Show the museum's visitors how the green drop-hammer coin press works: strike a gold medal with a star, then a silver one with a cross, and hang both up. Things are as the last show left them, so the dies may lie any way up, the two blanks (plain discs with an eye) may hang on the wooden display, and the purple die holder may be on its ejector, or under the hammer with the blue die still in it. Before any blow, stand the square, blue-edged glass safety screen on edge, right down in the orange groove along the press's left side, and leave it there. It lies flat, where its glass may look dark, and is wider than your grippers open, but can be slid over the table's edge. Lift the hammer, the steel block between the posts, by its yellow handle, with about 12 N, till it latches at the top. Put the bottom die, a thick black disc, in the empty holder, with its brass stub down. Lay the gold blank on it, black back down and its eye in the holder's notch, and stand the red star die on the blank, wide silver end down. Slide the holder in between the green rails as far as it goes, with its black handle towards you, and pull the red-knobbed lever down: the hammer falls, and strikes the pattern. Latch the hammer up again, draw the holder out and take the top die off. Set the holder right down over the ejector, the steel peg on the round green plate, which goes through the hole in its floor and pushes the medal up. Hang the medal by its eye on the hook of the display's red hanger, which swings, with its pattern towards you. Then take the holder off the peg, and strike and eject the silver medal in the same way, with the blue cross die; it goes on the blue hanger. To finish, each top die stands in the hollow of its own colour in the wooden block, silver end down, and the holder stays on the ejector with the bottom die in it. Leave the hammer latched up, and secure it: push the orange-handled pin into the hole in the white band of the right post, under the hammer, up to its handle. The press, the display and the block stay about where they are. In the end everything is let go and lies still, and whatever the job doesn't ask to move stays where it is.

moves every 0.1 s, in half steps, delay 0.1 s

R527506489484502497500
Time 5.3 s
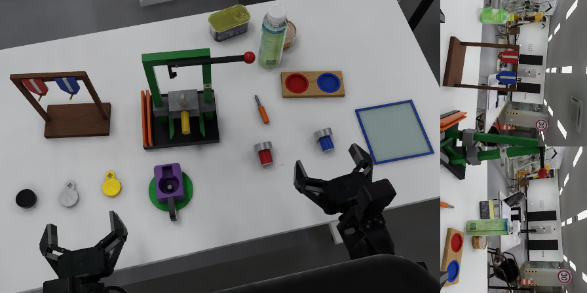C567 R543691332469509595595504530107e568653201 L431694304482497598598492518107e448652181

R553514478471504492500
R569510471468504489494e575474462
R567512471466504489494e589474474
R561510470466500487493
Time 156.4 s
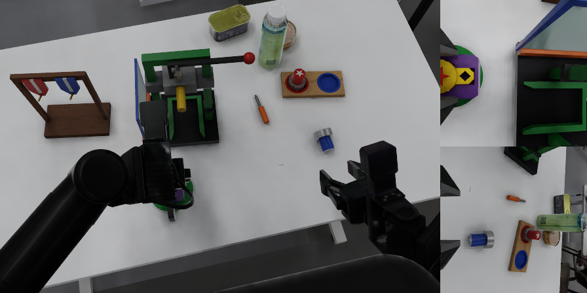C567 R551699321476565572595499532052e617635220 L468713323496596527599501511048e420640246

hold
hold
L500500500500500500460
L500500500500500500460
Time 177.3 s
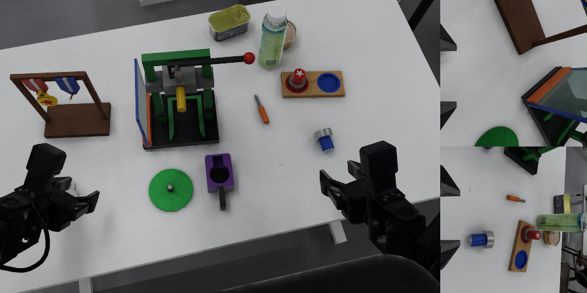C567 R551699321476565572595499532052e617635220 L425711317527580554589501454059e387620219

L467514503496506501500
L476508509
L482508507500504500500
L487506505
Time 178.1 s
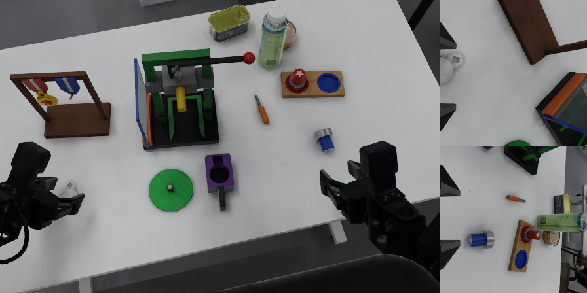C567 R551699321476565572595499532052e617635220 L417715318529582549586500449063e387620221

L493504503
hold
L501496504
L502498502
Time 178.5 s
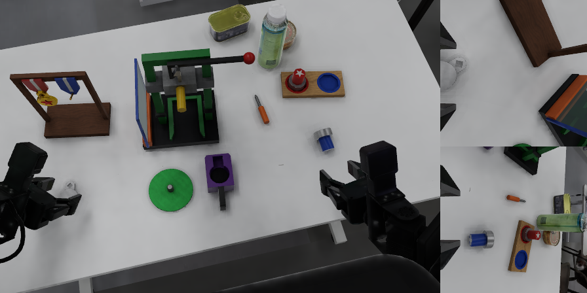C567 R551699321476565572595499532052e617635220 L415716318529582549586500448063e388621222

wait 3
L500510502
L500520502
L502522500
L502518500
L502518500
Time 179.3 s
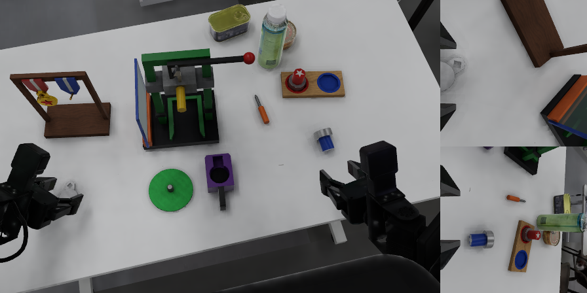C567 R551699321476565572595499532052e617635220 L415719318529582549586500448063e389622223

L500514500
L500514498
L498514498
L500514498
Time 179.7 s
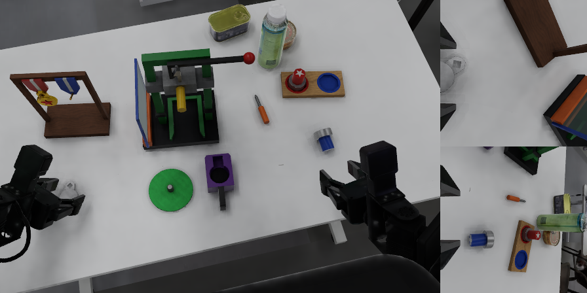C567 R551699321476565572595499532052e617635220 L415721319529582549586501448063e390624223

L500508498498502500486
L501504496498502500486
L498500500500500500490
hold
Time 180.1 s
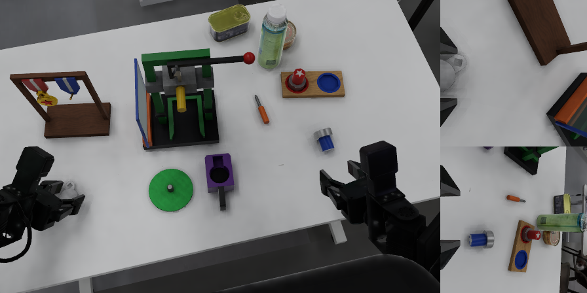C567 R551699321476565572595499532052e617635220 L416723318530582548585500448051e391625224

hold
hold
hold
L498500500500500500460
L498500500500500500460
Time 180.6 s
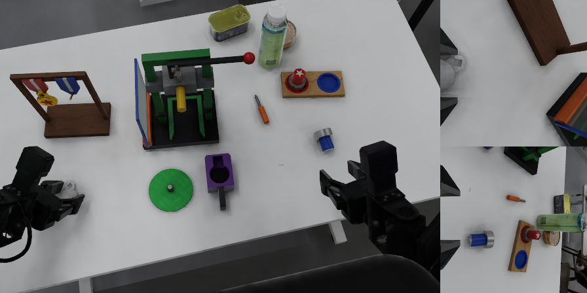C567 R551699321476565572595499532052e617635220 L416723319530582549585500448044e391625224

L498500500500500500462
L500500500500500500462
L500500500500500500462
hold
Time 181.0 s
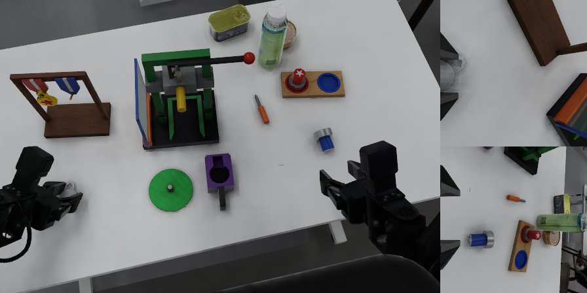C567 R551699321476565572595499532052e617635220 L416723319530582549585500448039e390624224

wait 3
L518474502
L536448503
L555456509504500499490
L565478513
L574494507502500498490
